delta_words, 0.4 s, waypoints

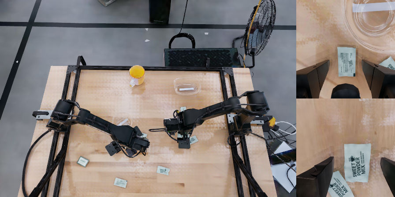R 174 1027 258, 0 100 -1, 4 1 100, 56. L -124 1032 218, -11 98 13, 82 1 57, 56. Camera 1050, 0 91 41, 100 0 0

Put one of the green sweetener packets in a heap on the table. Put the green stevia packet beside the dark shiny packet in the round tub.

R down 7 tipaway 0 close 1 L left 1 down 7 away 1 tipaway 0 close 1
